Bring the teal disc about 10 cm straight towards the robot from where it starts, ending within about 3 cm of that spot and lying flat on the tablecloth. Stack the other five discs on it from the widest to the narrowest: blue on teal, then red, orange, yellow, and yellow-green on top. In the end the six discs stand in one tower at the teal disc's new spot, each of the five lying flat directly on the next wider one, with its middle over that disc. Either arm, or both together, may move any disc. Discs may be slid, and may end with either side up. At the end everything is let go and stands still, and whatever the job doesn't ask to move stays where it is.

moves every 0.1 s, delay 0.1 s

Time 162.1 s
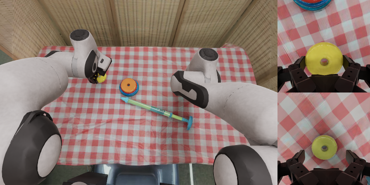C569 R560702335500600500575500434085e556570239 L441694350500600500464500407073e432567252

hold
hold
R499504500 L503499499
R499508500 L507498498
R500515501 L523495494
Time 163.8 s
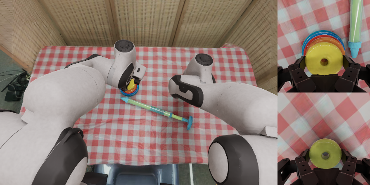C569 R560712335500600499575500434063e557575244 L482697341500600500464500407073e446568250

R500478500
R500468499
R499465498
R499472497
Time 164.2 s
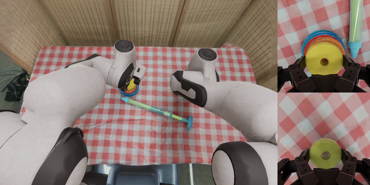C569 R560702336500600499575499434063e556571240 L481697341500600500464500407073e446568250

R500480498
R500493498
R500498499
hold
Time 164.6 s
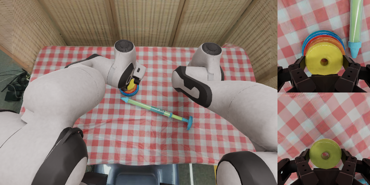C569 R560695335500600499575499434063e556568237 L481697341500600500464500407073e446568250

hold
hold
L500499500500500500514
L500499500500500500512
R496494500 L498493497500500500512
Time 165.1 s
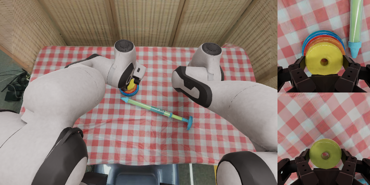C569 R560695335500600499575499434063e556568236 L482697341500600500464500407074e445568249

R493488500 L495488495500500500511
R476489500 L483473483
R462494500 L473463472
R443500502 L461470460
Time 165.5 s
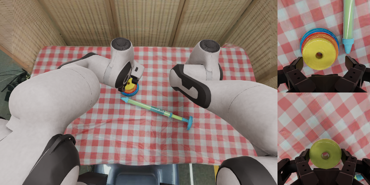C569 R553691336500600499575500434063e554566235 L477690337500600500464499407085e442563244

R438501503 L456484455
R436501505 L454500453
R436501505 L454501454
R437501506 L455499454
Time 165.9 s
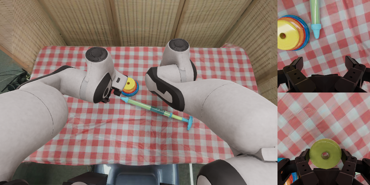C569 R522691337499600499575500434063e544568237 L456684316499600499464499407085e432552225

R437500505 L455499454
R437501505 L455499455
R437501505 L455499455
R447502505 L462499462
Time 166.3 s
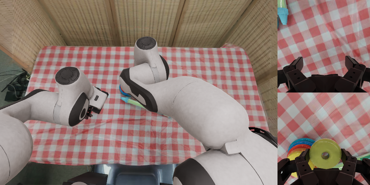C569 R498691338499600499575500434063e536572240 L439683300499600499464499407085e426547211

R457503505 L469499468
R477507505 L483500482
R489511503 L492500491
R499508502 L499500498
